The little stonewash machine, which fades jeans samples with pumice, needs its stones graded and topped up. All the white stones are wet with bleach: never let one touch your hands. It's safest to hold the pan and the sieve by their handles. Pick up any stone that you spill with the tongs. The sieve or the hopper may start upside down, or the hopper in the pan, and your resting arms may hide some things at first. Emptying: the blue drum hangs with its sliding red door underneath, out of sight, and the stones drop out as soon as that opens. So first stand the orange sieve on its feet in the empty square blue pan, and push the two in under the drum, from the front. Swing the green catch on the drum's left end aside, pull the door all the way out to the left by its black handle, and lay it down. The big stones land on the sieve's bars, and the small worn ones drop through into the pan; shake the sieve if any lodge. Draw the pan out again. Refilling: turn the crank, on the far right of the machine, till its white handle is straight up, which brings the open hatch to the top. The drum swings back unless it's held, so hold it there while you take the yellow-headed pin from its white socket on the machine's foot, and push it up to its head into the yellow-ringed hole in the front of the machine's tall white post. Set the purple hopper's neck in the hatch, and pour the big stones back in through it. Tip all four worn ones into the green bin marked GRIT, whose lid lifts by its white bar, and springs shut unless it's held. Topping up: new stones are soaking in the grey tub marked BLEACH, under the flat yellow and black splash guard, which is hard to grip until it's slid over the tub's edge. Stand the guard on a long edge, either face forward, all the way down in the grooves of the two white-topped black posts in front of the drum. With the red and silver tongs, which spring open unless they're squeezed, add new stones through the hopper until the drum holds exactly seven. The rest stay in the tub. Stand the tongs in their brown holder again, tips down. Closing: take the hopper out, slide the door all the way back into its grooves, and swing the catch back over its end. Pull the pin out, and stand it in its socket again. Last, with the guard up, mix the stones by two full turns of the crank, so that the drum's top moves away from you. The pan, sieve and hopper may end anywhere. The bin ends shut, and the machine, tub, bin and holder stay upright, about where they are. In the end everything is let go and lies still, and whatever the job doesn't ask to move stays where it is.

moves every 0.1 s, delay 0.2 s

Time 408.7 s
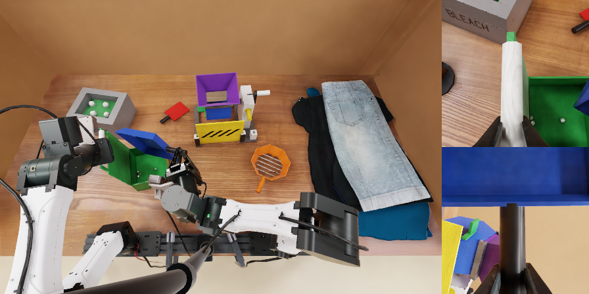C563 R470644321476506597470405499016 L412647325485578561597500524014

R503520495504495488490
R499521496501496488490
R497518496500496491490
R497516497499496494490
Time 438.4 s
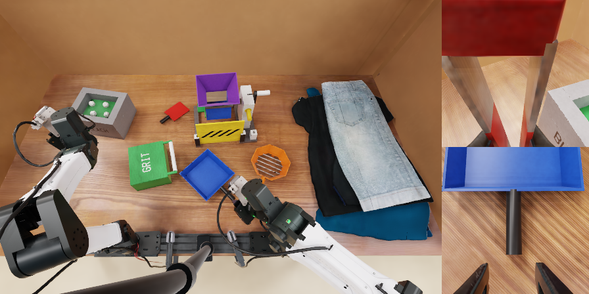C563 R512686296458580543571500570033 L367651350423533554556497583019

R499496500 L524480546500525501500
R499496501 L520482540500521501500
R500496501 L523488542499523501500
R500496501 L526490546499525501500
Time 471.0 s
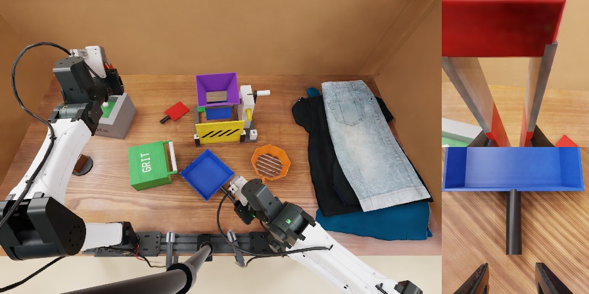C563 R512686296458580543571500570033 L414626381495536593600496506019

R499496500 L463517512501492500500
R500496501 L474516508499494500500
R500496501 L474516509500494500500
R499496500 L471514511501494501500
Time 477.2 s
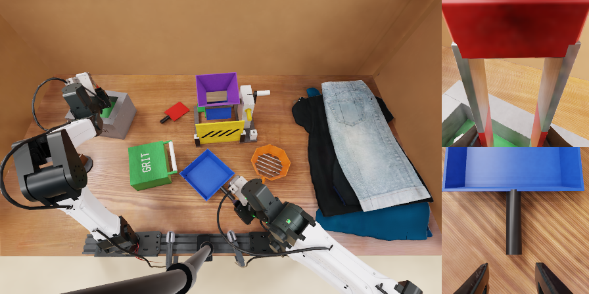C563 R512686296458580543571500570033 L382662395473534590595497530034

R499496500
R500496501
R500496501
R499496500
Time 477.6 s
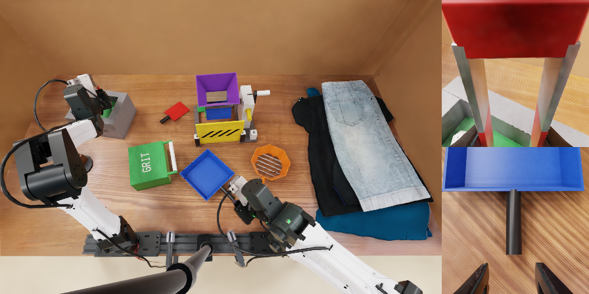C563 R512686296458580543571500570033 L382663395473535590595497530034

R499496500
R500496501
R500496501
R499496500
R499496500
R500496501
R500496501
R499496500
R499496500
R500496501
R500496501
R499496500
R499496500
R500496501
R500496501
R499496500
R499496500
R500496501
R500496501
R499496500
R499496500
R500496501
R500496501
R499496500 L500499500500500500495
R499496500 L500499500500500500495
R500496501 L500499500500500500490
R500496501 L500499500500500500490
R499496500 L500499500500500500490
R499496500 L500499500500500500495
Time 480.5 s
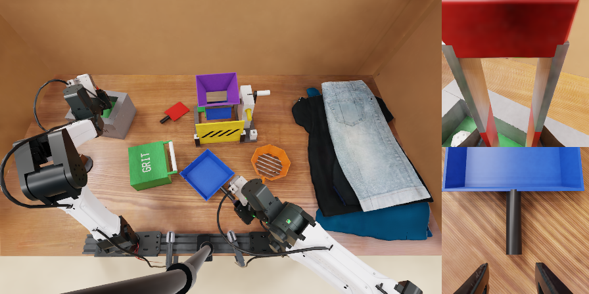C563 R512686296458580543571500570033 L382663395473535590595497530027

R500496501 L500499500500500500495
R500496501 L500499500500500500495
R499496500 L500499500500500500505
R499496500
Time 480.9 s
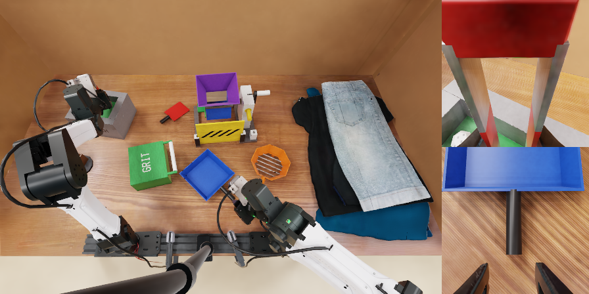C563 R512686296458580543571500570033 L382663395473535590595497530027

R499496501
R500496501
R500496501
R499496500
R499496500
R499496501
R500496501
R500496501
R499496500
R499496500
R499496501
R500496501
R500496501
R499496500
R499496500
R499496501
R500496501
R500496501
R499496501
R499496500
R499496500
R499496501
R500496501 L500477502503500502500
R500496501 L499454503506500503500
R499496500 L500440501507500503500
R499496500 L501428501509501504500
R499496501 L517427498509505503500
R500496501 L533435496507509503500
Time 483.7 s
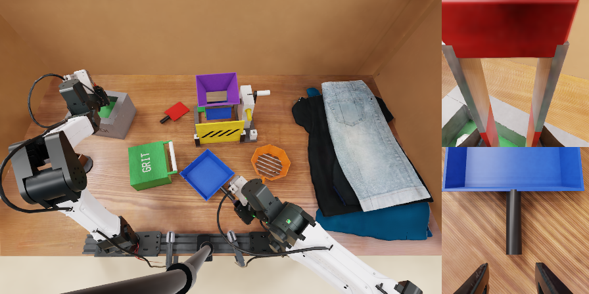C563 R512686296458580543571500570033 L382651394473535590595497530027

R500496501 L543449496505512502500
R499496500 L551457500505515502500
R499496500 L552463500505516502500
R499496501 L538471500504512502500
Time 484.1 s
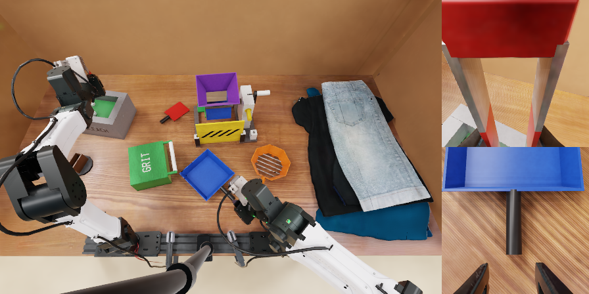C563 R512686296458580543571500570033 L392640392481534592597496522027

R500496501 L538470499505512502500
R500496501 L541469498504513502500
R499496500 L549466497504514502500
R499496500 L539466499506512503500
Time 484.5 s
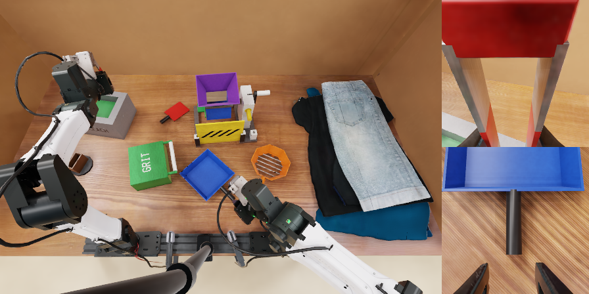C563 R512686296458580543571500570033 L401637391489536593599496514027

R499496501 L538466498506512502500
R500496501 L540468497505512502500
R500496501 L549468496505514502500
R499496500 L540469497506512502500
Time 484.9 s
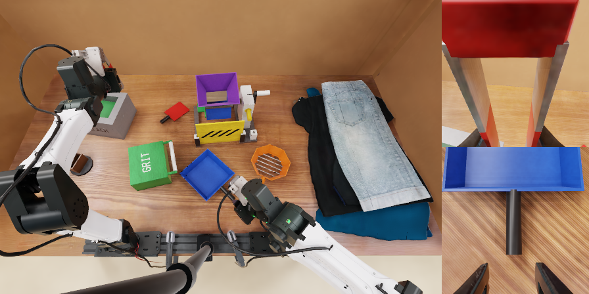C563 R512686296458580543571500570033 L412632390498537593600496504027

R499496500 L538468496505512501500
R499496501 L540469495504512501500
R500496501 L549467495505514501500
R500496501 L540469496506512501500
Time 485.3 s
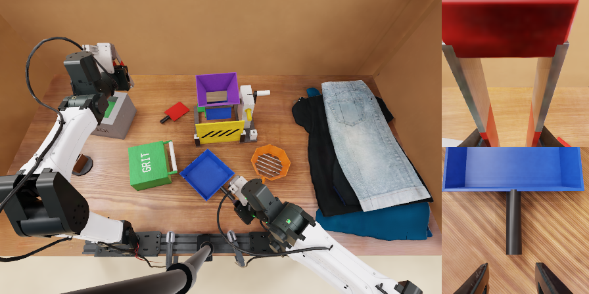C563 R512686296458580543571500570033 L423628389508537592600496493027

R499496500 L538470495506512501500
R499496500 L540471493505512501500
R499496501 L549470492505514501500
R500496501 L540472494505512501500
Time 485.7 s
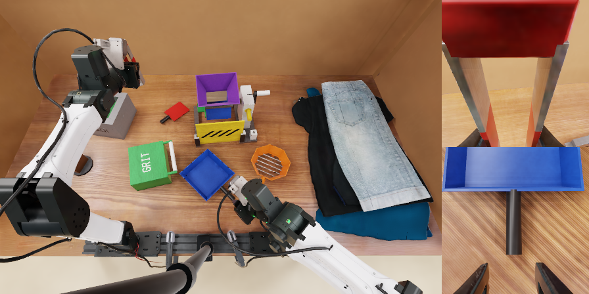C563 R512686296458580543571500570033 L434624388517537591599496483027

R500496501 L538472494505511500500
R499496500 L541473493505511500500
R499496500 L549473493504513500500
R499496501 L539479495504511500500
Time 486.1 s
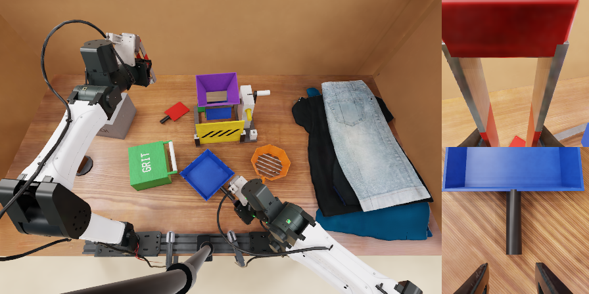C563 R512686296458580543571500570033 L448618385528537589596496472027

R500496501 L538481496504510500500
R500496501 L541487497502510500500
R499496500 L549487497501512500500
R499496500 L538491499501509500500
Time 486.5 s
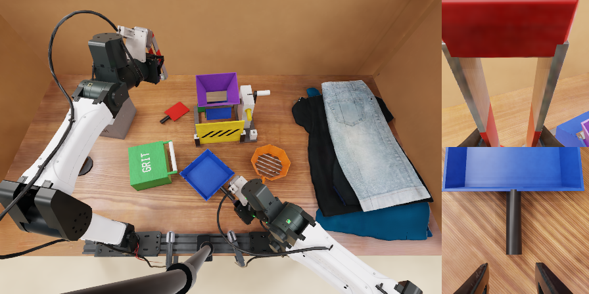C563 R512686296458580543571500570033 L459612383536535586593496462027

R499496500 L538496500501508500500
R500496501 L542498499500509501500
R500496501 L550498498500509501500
R499496501 L537498500501507500500
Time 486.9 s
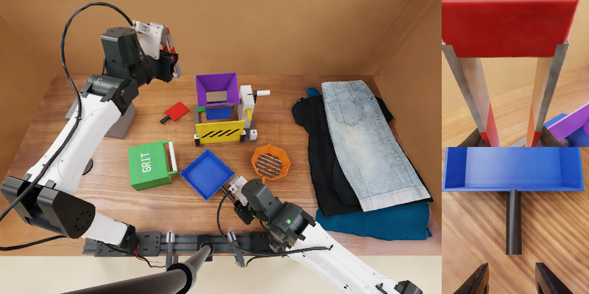C563 R512686296458580543571500570033 L469610381543535583589496455027

R499496500 L536502500501505500500
R499496500 L538505500501503500500
R500496501 L547507500501504499500
R500496501 L537505501
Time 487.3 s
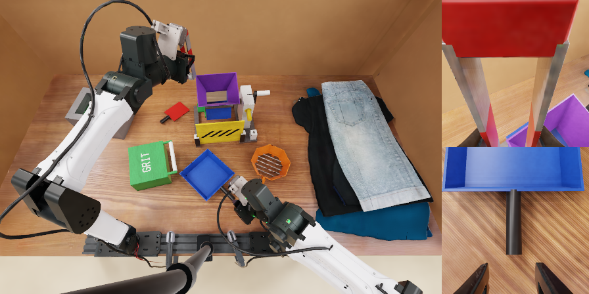C563 R512686296458580543571500570033 L483611379549536580586497449027

R499496501 L531511502
R499496500 L528514503
R499496500 L529521501500500500500
R499496501 L524530500497501501500
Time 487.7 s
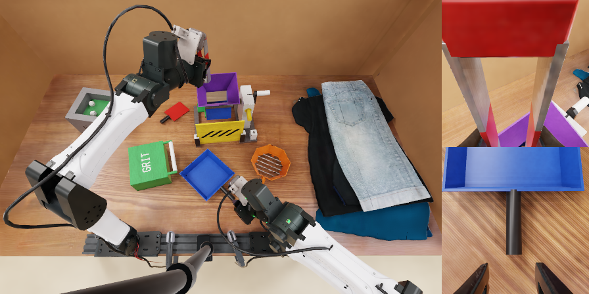C563 R512686296458580543571500570033 L492611379551532580585497447027

R500496501 L516536502496500502500
R500496501 L511535503497500501500
R499496500 L509533502
R499496500 L509531501497501501500
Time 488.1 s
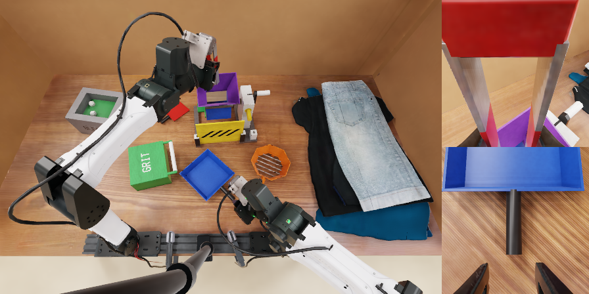C563 R512686296458580543571500570033 L496616378552532579584497446027

R499496501 L509528500497501502500
R500496501 L510525499
R500496501 L510525499
R499496500 L510526499
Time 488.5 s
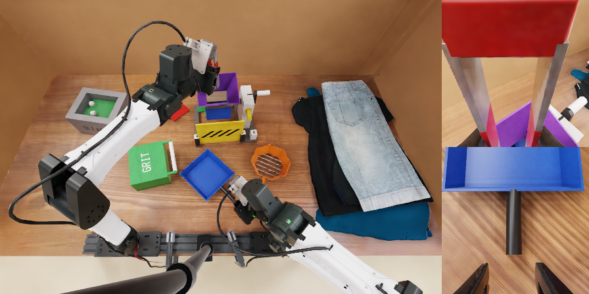C563 R512686296458580543571500570033 L496620379551533579584497447027

R499496500 L509524500
R499496501 L508521500
R500496501 L508519500
R500496501 L508518500
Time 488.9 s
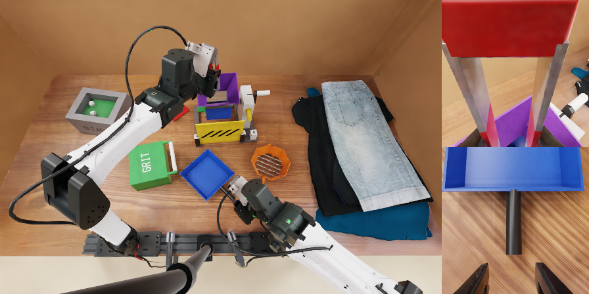C563 R512686296458580543571500570033 L497622379551533579584497447027

R499496500 L508518500
R499496500 L508518500
R499496501 L507517499
R500496501 L505512499
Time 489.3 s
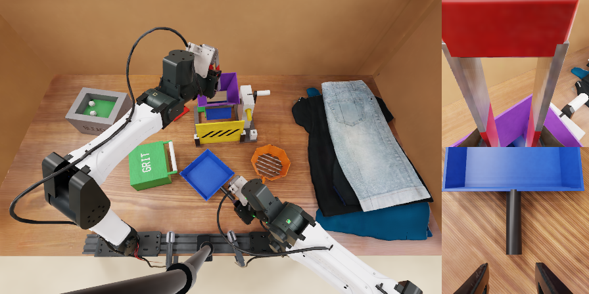C563 R512686296458580543571500570033 L498624379551534579584497446027

R500496501 L505510499
R499496500 L505509499
R499496500 L505509499
R499496501 L505509499
R500496501 L505509499
R500496501 L505509499
R499496500 L505509499
R499496500 L504509500
R499496501 L502507500
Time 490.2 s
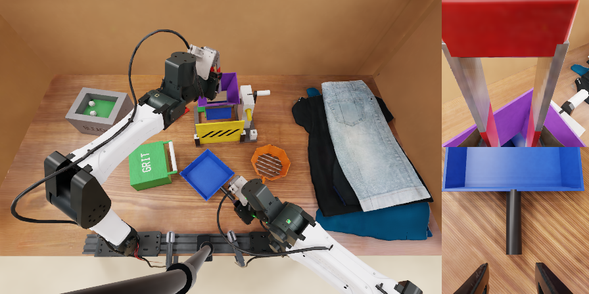C563 R512686296458580543571500570033 L498626378552534578584497446027

R500496501 L501504501
R500496501
R499496500
R499496500
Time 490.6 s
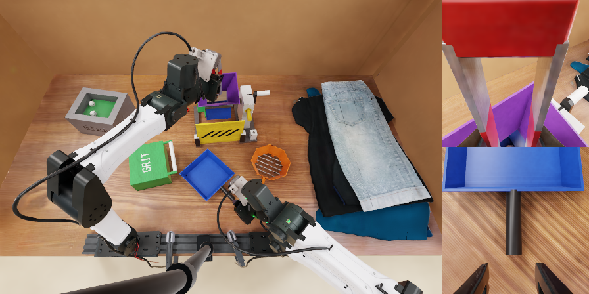C563 R512686296458580543571500570033 L499627378552535578584497446027

R499496501
R500496501
R500496501
R499496500
R499496500
R499496501
R500496501
R500496501 L500499500500500500514
R499496500 L500499500500500500507
R499496500
R499496501
R500496501
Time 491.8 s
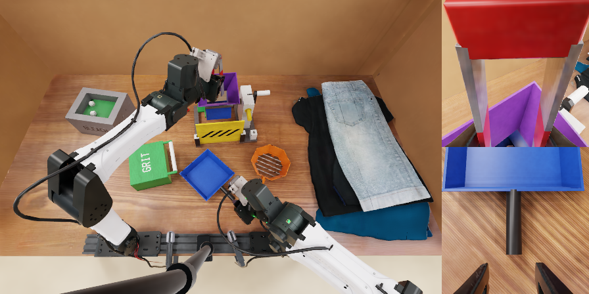C563 R512686296458580543571500570033 L499627378551535578584497446035

R500496501
R499496500
R499496500
R499496501
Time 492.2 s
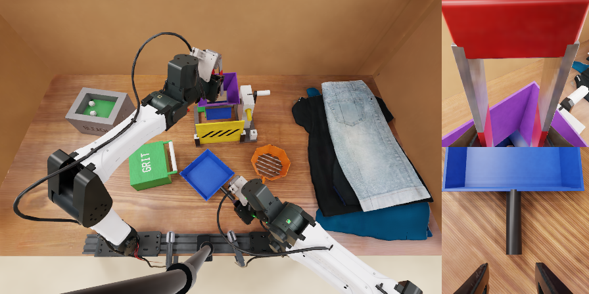C563 R512686296458580543571500570033 L499627378551536578584497446034

R500496501
R500496501
R499496500 L500484499500500499495
R499496500 L500469499500500499495
R499496501 L500459501502500498490
R500496501 L493451499504497498490
R500496501 L485455496503494498490
R499496500 L482461495503493499490
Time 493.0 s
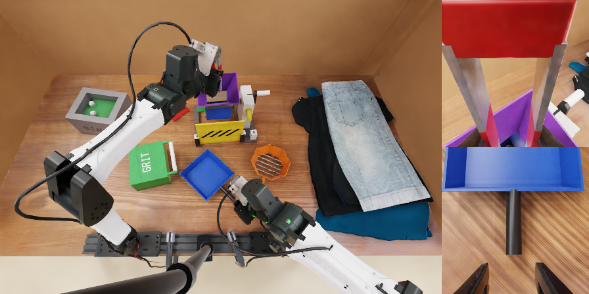C563 R512686296458580543571500570033 L498619378551537578584497446023

R499496500 L471470492504489498490
R499496501 L460477488504485498491
R500496501 L453484485504483498495
R488490509500498501500 L450491484503482498495
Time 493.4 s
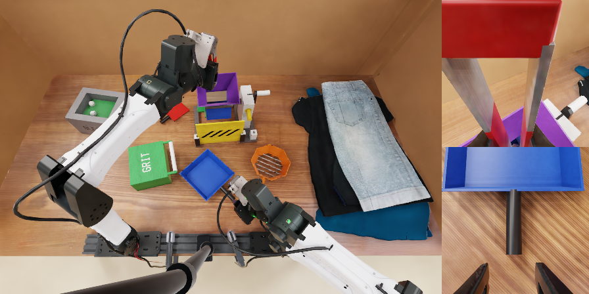C563 R512686296458580543571500570033 L494615377544538581588497453019

R477483516501496503500 L449499486502482498495
R468479521501494504500 L448503487502481499505
R477484514501495503500 L460500491502485499500
R477484514501494503500 L460499490503485499500
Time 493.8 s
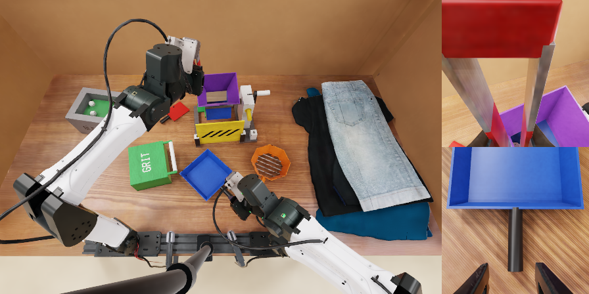C563 R506682301455579542569501572033 L480616372529538588595498470019

R473483517501493504500 L457501488503484499500
R466477523502492506500 L450505485502483499500
R475484515501494504500 L460500489502486498500
R476484513501493504500 L460500489503486498500
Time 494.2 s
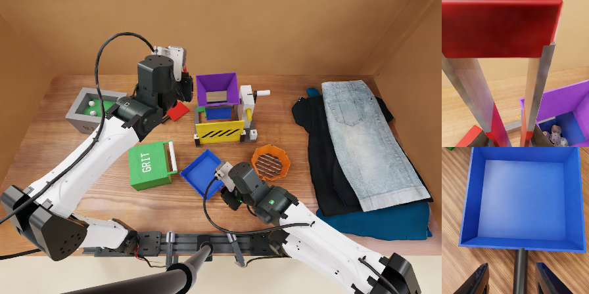C563 R498678307451577541566502575033 L471619370518538591598498481019

R471481517502493504500 L458504487502485499500
R465478522502492505500 L452508485501482499500
R475483515501494504500 L461502488502486499500
R475484515501493504500 L461503488503485499500
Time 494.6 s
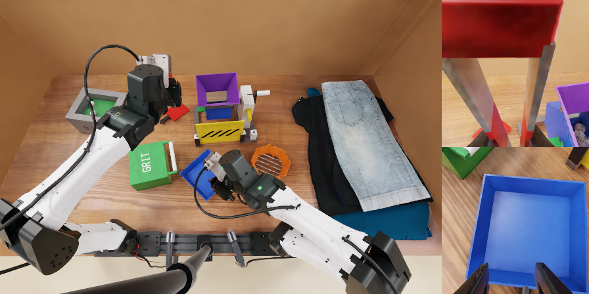C563 R490673313446575539561503579033 L460622367506538592600498495019

R471483518502493505500 L458506486502484499500
R465480523502492506500 L453510484502482500500
R475485515501493504500 L462505487502486500500
R475485515502493504500 L461505486502486500500
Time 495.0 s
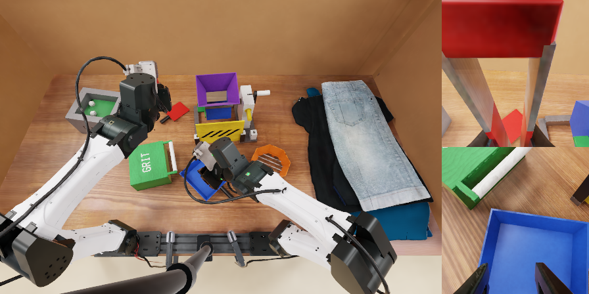C563 R481668320441572537556504582033 L450625364493537592600498509019

R471483518502492505500 L459506485502485499500
R465481522503491506500 L453510483502483499500
R474486516502493504500 L463505487502486499500
R474487515502492504500 L463507486502486500500
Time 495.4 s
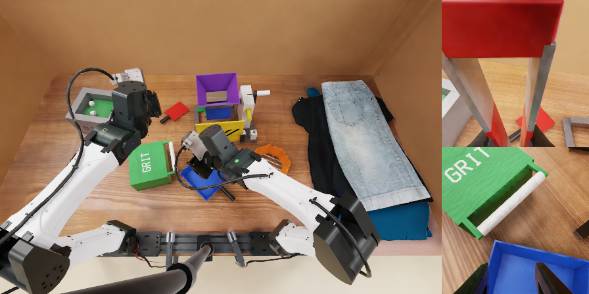C563 R472664326435568534551505586033 L439628361480537591598498522019

R471486518502491505500 L461509485502485500500
R465484522502490505500 L454512482502483500500
R474488516502492504500 L464507485502486500500
R474488515502491505500 L465507485502486500500
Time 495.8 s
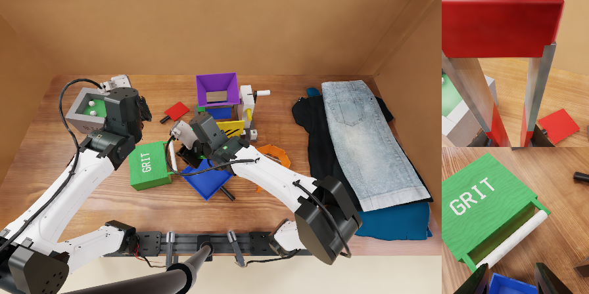C563 R463660332431565531545505589033 L428632359468537587594498535019

R471488518503490505500 L462509484502485500500
R465487523503489506500 L455513481501483500500
R474491516502491504500 L465509484501487500500
R473492515503490505500 L466508484502487500500
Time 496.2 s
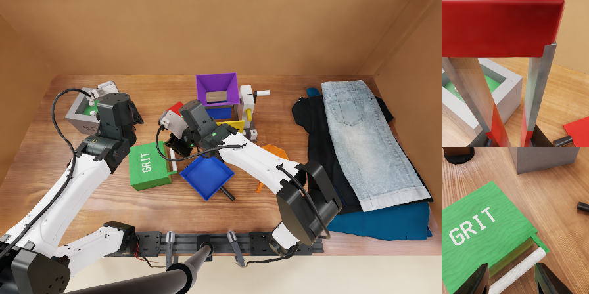C563 R454656339425561527537504593033 L418636356456537582588498548019

R470491518504489505500 L463509483502485500500
R465491522504487506500 L457512480501483501500
R475495515502490504500 L467509484502487501500
R474498514502489505500 L467509483502487501500
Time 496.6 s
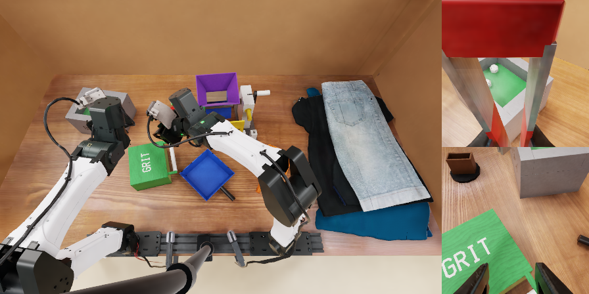C563 R444653346420556523528502596033 L407640353446537575581498559019

R470498516502488506500 L464511482501485500500
R464500521502487507500 L457513479501483500500
R475503514500490505500 L468510483501487500500
R475504513500489505500 L469513483500487501500
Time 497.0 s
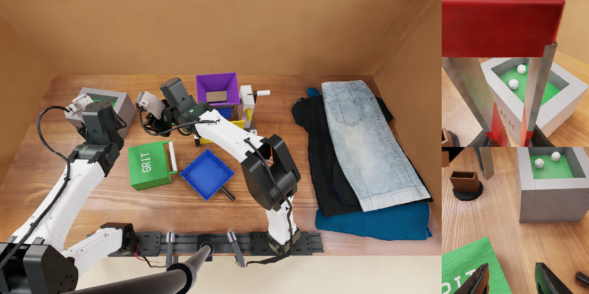C563 R434651352415550516519500598033 L396642349436536568572497570019

R471503515500488507500 L466516484499486501500
R465505520500487509500 L459520481498483501500
R477510512498490506500 L469518484498487500500
R477511511497490506500 L470517483498487500500
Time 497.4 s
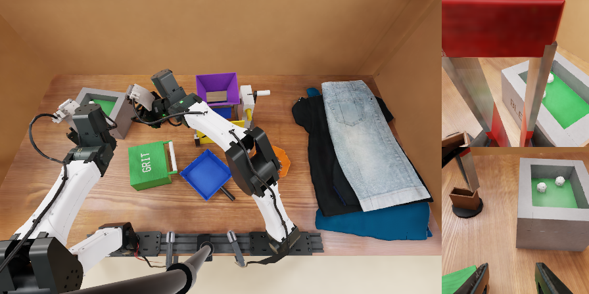C563 R423652360410542508508498600033 L385646346426535557560497580019

R472507514498489508500 L466517482499486500500
R466507518498487510500 L459521480498484500500
R477513511497490506500 L471518483498488500500
R491514503496494503500 L472518483498488500500
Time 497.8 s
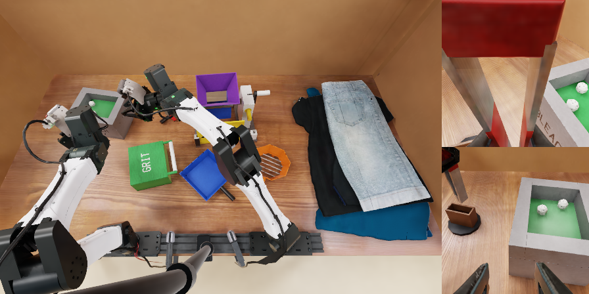C563 R414651365406535501500497600033 L375650343420535548550496587019

R499507498497496501500 L469518482499487500500
R501499498498498501500 L465521480498485500500
L473519482497487500500
R501503500 L483520485498491500500
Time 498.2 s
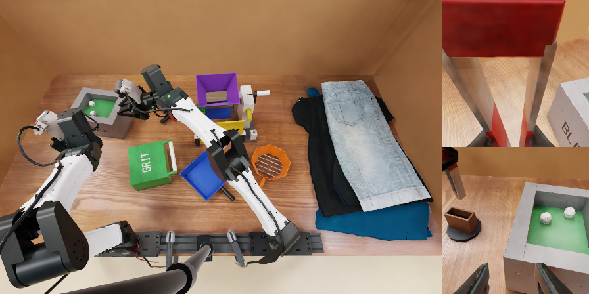C563 R411654366406533496495498600033 L365654340415536538539496592019

R501503500 L489519488499494501500
R501503500 L492521488498495500500
R501503500 L493521488497495500500
R501504500 L493517489498496500500
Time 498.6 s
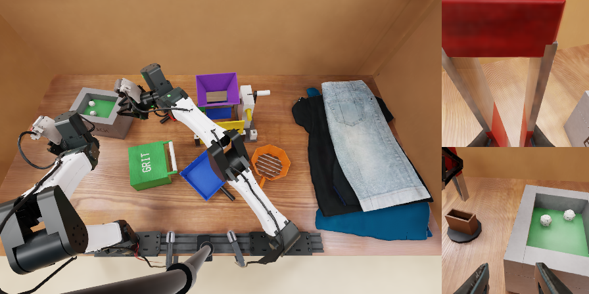C563 R411654366406532496495498600033 L362659339412535533534496594019

R501504500 L494515489498496500500
R501504500 L494515488498496500500
R501504500 L495515489498496500500
R501504500 L495515489498496500500
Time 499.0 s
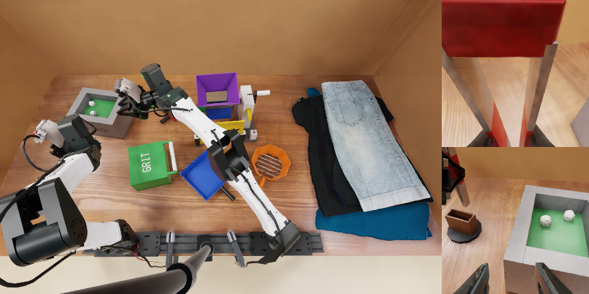C563 R411654366406532496495498600033 L361662339412535532532496595019

R501504500 L495512489498497500500
R501505500 L496509489498497500500
R501505501 L497507489498497500500
R501505501 L497506490498497500500
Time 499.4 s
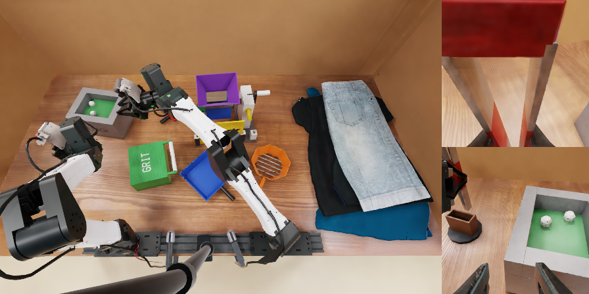C563 R411654366405532496495498600033 L360665338412535531531496595019

R501505501 L497506490498497500500
R501507501 L497506491498497500500
R502508501497499499500 L497506491498498500500
R502509501497499499500 L497506491498498500500
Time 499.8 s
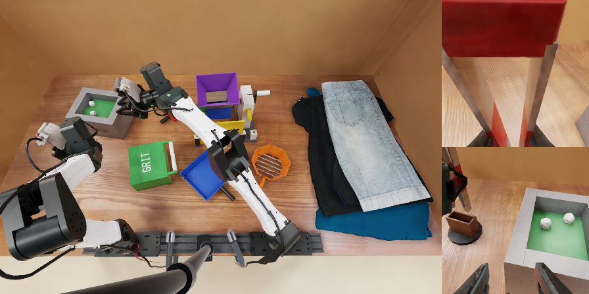C563 R411653366405532496495498600033 L360665338412535531531496595019

R501508501 L497505491498498500500
R501509501 L497505491498498500500
R501509501 L498505491498498500500
R501509501 L498505491498498500500
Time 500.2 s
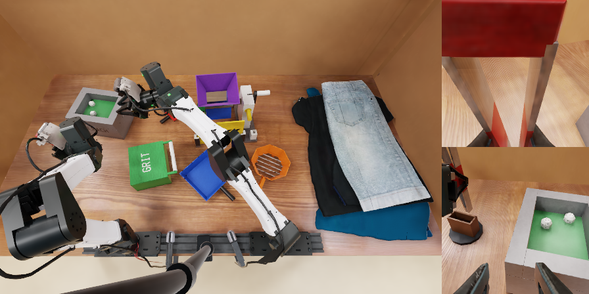C563 R411652366405532495494498600033 L360665338412535530531496595019

R501510501 L497505491498498500500
R501509501 L497505491498498500500
R501510501 L497505491498498500500
R501510501 L497505491498498500500
R501510501 L497505491498498500500
R500510501 L498504492
R501510501 L499502495
R501509501 L500500497
R501506501 L500498498
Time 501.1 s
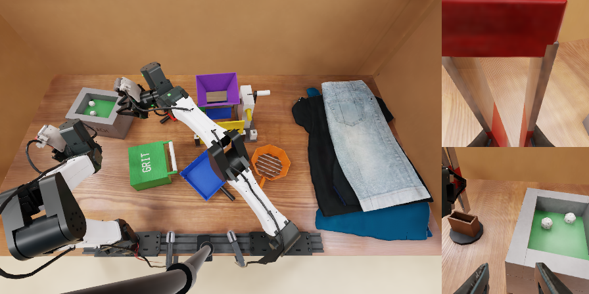C563 R411653366405532495494499600033 L359667336411536529530498595019

R501506501 L500498498
R501506501 L500498498
R500506501 L500498498
R500506501 L500498498
R500506501 L500498498
R501506500 L500498499
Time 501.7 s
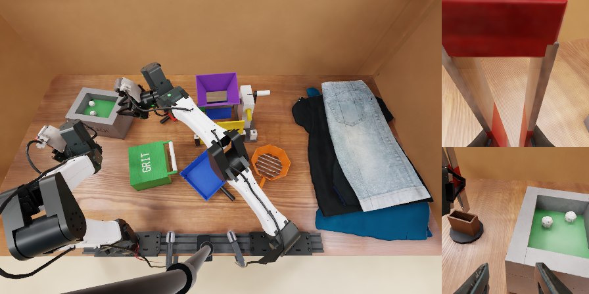C563 R411653366405532495494499600033 L359667336411536529530498595019

R501505500 L500498499
R501506500 L500498500
R501506500 L500498500
R501506500 L500500499499500500500
R501505500 L501503498497500499500
R501505500 L502506497496500498500
R501505500 L502507496496500498500
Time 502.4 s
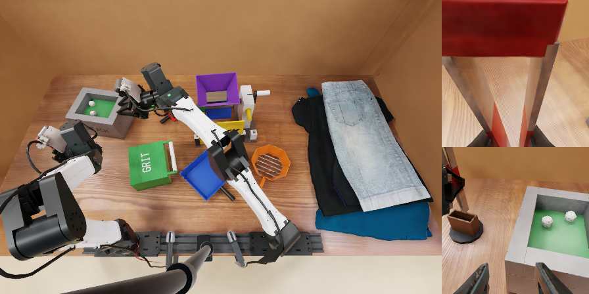C563 R411653366405532495494499600033 L359667336411537528529499596019

R501505500 L501505498497500499500
R501505500 L501503499
R501505500 L501503499
R501505500 L501502499
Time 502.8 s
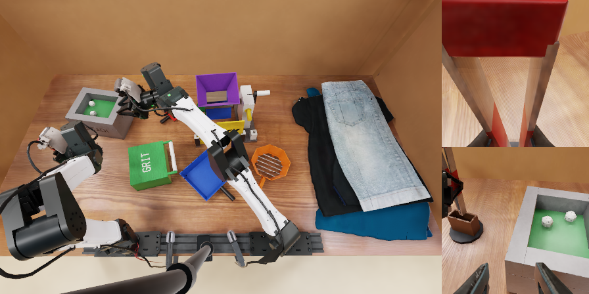C563 R411653366405532495494499600033 L360669335412539526529502596019

R501505500 L501502500
R501505500 L501502500
R501505500
R501505501
R501506501 L501502500
R500505501
R500505500
